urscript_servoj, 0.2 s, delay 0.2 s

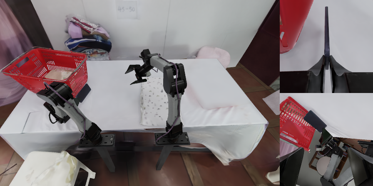R joints 19 111 95 -50 -34 82, 376 34 180, 14 65 -75, -78 -39 -48, 86. L joints 60 110 27 64 75 -1, 291 409 58, 96 -27 -9, -23 -91 34, 8. Camera -338 -4 799, 68 -4 -74, -3 -100 2
servoj([0.3322, 1.9345, 1.6601, -0.8669, -0.5978, 1.4354]) # right
rq_move(2) # right
servoj([1.0467, 1.9280, 0.4758, 1.1099, 1.3131, -0.0130]) # left
rq_move(232) # left

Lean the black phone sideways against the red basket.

rq_move(0) # right
servoj([1.0455, 2.0106, 0.5603, 1.1545, 1.3032, -0.0446]) # left
rq_move(255) # left
